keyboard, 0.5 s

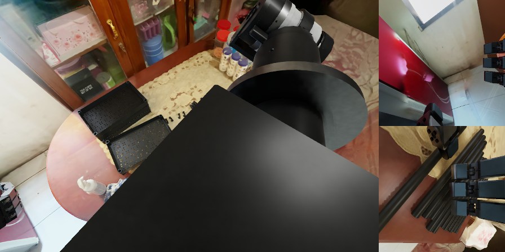R 78 876 496, 21 96 16, -76 26 -60, 16, tips -113 -72 125, -92 -91 122, -68 -107 122, -46 -126 115. L -749 718 -3, -94 33 6, 11 14 98, 114, tips -111 41 144, -162 175 129, -136 197 129, -109 215 122. Base. Head -52 62. Camera 900, 0 89 47, 100 0 0

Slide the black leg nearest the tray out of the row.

R> d3 s27 x1 L> f1
